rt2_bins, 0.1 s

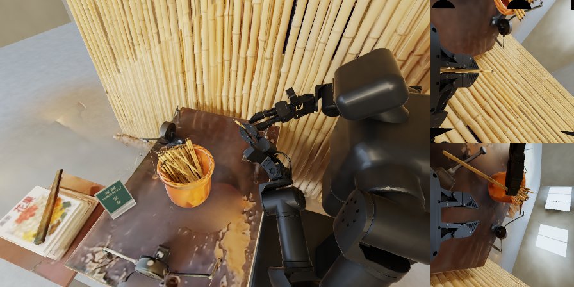R 323 -284 194, 81 35 -46, 48 -86 19, 29. L 344 -178 259, 67 -74 -5, -49 -49 72, 9. Camera 251 476 840, 22 -66 -72, -95 -32 0

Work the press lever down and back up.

0 124 125 125 116 124 129 185 117 131 128 128 125 123 255
